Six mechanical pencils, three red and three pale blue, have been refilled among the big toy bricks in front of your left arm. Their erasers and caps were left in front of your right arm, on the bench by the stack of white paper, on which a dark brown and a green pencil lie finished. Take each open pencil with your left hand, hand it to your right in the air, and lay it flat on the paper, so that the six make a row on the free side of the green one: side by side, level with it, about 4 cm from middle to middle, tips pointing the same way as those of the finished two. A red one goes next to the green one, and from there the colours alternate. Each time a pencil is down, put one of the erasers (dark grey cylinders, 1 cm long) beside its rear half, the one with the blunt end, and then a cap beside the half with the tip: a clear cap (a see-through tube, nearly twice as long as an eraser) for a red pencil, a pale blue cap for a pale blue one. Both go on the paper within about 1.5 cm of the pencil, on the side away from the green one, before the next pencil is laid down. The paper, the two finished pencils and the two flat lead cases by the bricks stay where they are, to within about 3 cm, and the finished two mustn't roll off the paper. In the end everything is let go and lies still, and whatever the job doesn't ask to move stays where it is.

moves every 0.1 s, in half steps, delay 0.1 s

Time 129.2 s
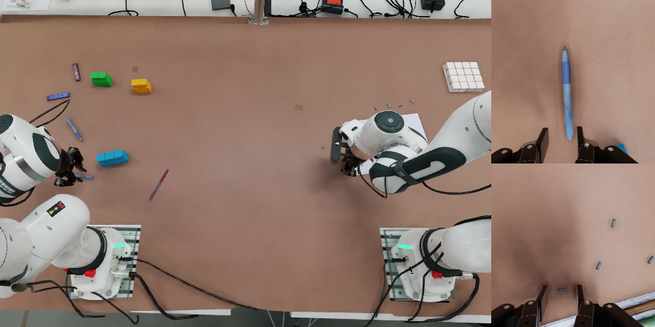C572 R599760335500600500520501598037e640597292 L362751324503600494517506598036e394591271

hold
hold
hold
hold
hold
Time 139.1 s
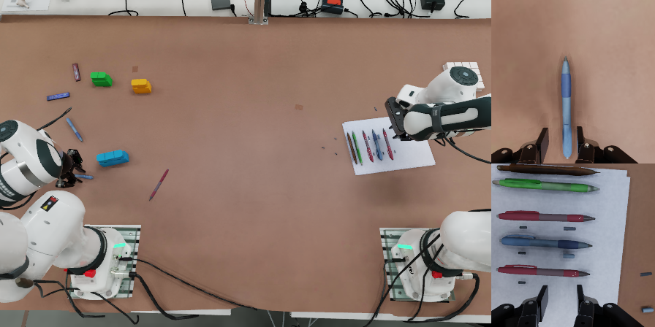C572 R644749365498600501482499598037e652595289 L359756325500600496513504599036e387592277

R487512592496490496500 L514518504
R491510594496492496500 L514516504
R493508596498494494500 L516518504
R497506594498494494500 L514516502
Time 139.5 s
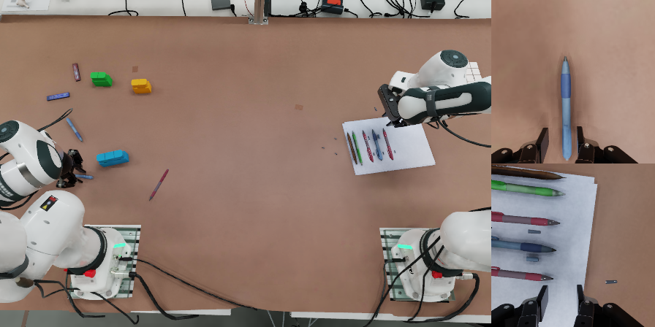C572 R640750378497600500477499597037e654599297 L359757325500600497513503599036e385592278

R503506568498496494500 L512514500
R508508562498496492500 L506508500
R510510554498496492500 L502504500
R512510548498496492500
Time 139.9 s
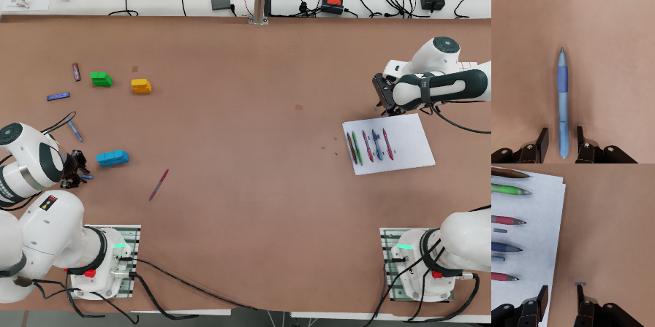C572 R637751389496600500474499597037e655603305 L361759325502600497513503599036e381592280

R514518536498496492500 L494498500
R518524524498496490500 L494498500
R520524514500496490500 L494498500502500502500
R520524508500498490500 L494498500
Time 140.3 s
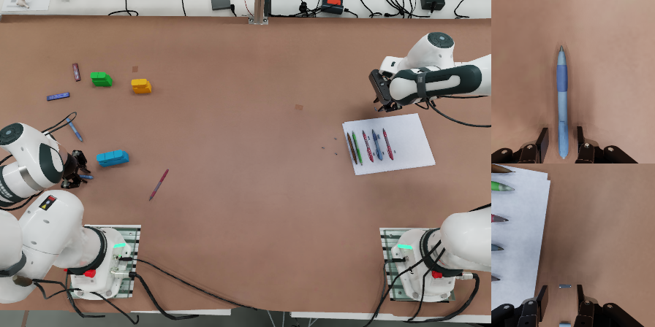C572 R636753394496600499472499596037e656606309 L361760325501600497513502599036e380593280

R520520508500500492500 L496498498
R520512510502500492500 L496498496
R520510510502500492500 L498498496
R520508510504500492500 L498498496
